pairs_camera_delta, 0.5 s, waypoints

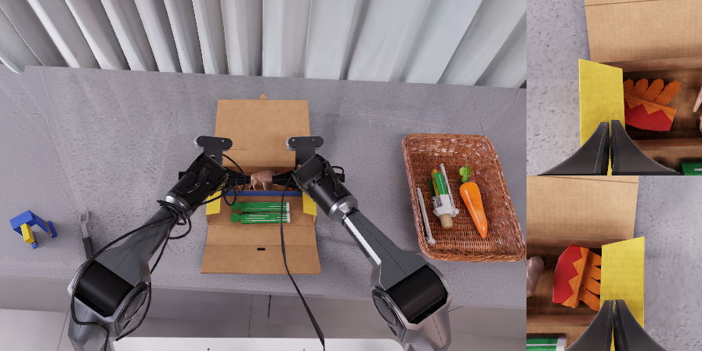R 105 11 894, 5 5 100, 100 -2 -5, 0. L -112 9 897, -5 6 100, 100 7 4, 0. Camera 854, 0 -49 -87

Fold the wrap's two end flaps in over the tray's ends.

R: position x=+17 y=-15 z=-22 rotation rx=+5.7 ry=+3.2 rz=-1.5 grip=+2 | L: position x=-11 y=-11 z=-21 rotation rx=+5.2 ry=-2.1 rz=+0.5
